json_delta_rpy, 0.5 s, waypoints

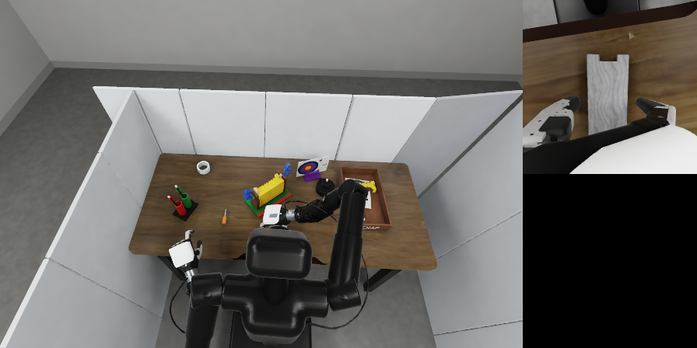R 334 -10 47, -15 3 -99, 19 98 0, 71, tips -5 93 187, -5 183 182, -14 122 115, -33 124 111, -52 127 109. L 263 321 131, 85 -16 -50, 51 44 74, 41, tips 10 111 183, 8 172 178, 17 124 115, 36 124 110, 55 128 108. Camera -186 30 1253, 57 1 -82, 1 -100 -1

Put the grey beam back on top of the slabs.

{"right": {"position": {"x": 2.2, "y": -2.5, "z": -26.8}, "rotation": {"roll": 0.0, "pitch": -0.2, "yaw": -0.5}, "grip": 0.75, "thumb": {"thumb_x": 0.0, "thumb_y": 0.4, "thumb_z": 0.0}, "index": {"index_x": 0.0, "index_y": -0.1, "index_z": 0.0}, "little": {"little_x": 0.0, "little_y": 0.0, "little_z": -0.1}}, "left": {"position": {"x": 0.0, "y": 0.1, "z": 0.0}, "grip": 0.44, "thumb": {"thumb_x": 0.0, "thumb_y": 0.5, "thumb_z": -0.1}, "index": {"index_x": 0.0, "index_y": -0.1, "index_z": 0.0}, "ring": {"ring_x": 0.0, "ring_y": 0.0, "ring_z": -0.1}}}
